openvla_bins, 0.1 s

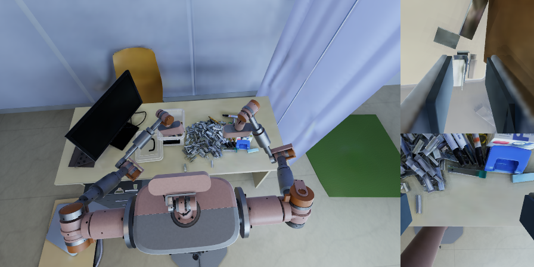R 191 25 1165, 2 33 94, 100 -8 0, 77. L -151 26 1382, 24 47 85, 97 -19 -17, 22. Camera 1261, -2 -50 -87

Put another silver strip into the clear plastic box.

128 128 128 128 128 128 255 130 124 121 128 129 127 84
